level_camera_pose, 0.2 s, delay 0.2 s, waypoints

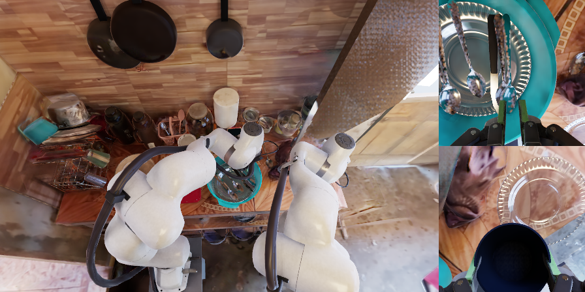R 409 1006 415, 1 100 7, 82 3 -57, 73. L 114 1016 455, 3 100 1, 79 -3 61, 20. Camera 1210, -2 87 49, 100 2 0
R602752354501600507582503443073 L528754364503600501579497561020

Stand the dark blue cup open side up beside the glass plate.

R620759361504598518593503464034 L529754364500600499578500562020
